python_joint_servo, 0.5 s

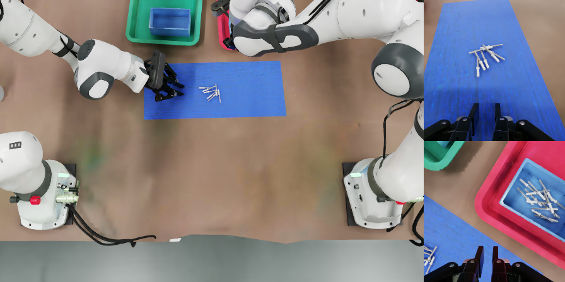R joints 30 26 15 -114 -8 138 12, 437 -101 99, -1 0 -100, 60 -80 -1, 16. L joints 16 51 -42 -144 46 196 40, 313 104 17, -7 -69 -72, -99 11 0, 24. Camera -158 -23 1257, 23 1 -97, 0 -100 -1
right.servo_j([0.515, 0.450, 0.253, -1.985, -0.134, 2.412, 0.213])
right.gripper.move(0.016)
left.servo_j([0.278, 0.893, -0.736, -2.508, 0.804, 3.425, 0.696])
left.gripper.move(0.024)

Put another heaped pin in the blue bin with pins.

right.servo_j([0.635, 0.384, 0.243, -2.102, -0.135, 2.469, 0.528])
left.servo_j([0.277, 0.896, -0.735, -2.504, 0.801, 3.418, 0.694])
